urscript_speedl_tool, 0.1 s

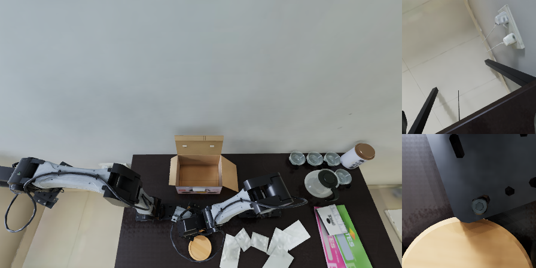R -63 986 123, -47 87 15, 28 -2 96, 97. L -503 747 212, -21 96 20, 43 -10 90, 98. Camera 1001, 1 86 50, 100 -1 0

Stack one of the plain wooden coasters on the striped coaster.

speedl(in_tool([-0.019, 0.003, 0.019, 0.00, 0.00, 0.00]), a=5) # right
rq_move(0) # right
speedl(in_tool([0.000, 0.000, 0.000, 0.00, 0.00, 0.00]), a=5) # left
rq_move(0) # left
